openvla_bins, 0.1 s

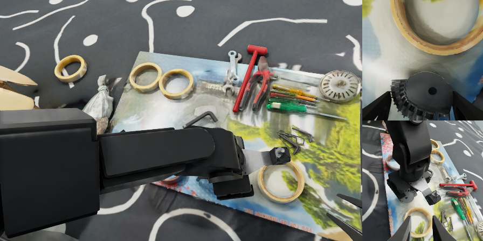R 187 104 277, -53 -30 80, 47 -88 -1, 22. L 116 113 516, 35 36 86, 9 91 -42, 65. Camera 554, -15 -47 -87

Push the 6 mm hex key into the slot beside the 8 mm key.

128 128 128 128 128 128 60 128 129 129 128 128 128 63
